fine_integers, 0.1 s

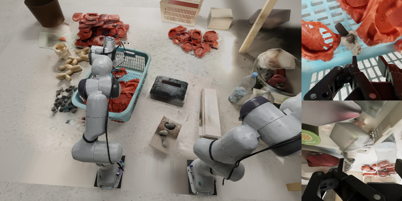R 375 -787 280, 69 3 -72, -5 100 -1, 88. L 731 437 116, -8 20 -98, -88 45 16, 42. Camera -199 13 1167, 53 4 -85, 6 -100 -1
37536,-78697,27966,-671,23779,197,8840,73058,43695,11648,-15969,26459,3275,4164

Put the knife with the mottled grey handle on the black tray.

37538,-78718,27938,-671,23780,197,8840,74442,44969,8599,-15840,26355,3538,4226
